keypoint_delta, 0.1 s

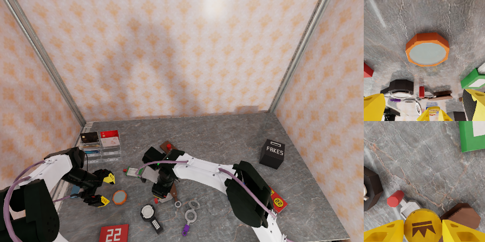R -92 734 317, -25 97 5, 32 3 95, 35. L -301 717 298, 50 86 -1, 2 0 100, 71. Camera 800, -1 72 69, 100 1 0

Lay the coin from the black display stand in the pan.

R524469531497500525510498508 L500500500500500500500500500
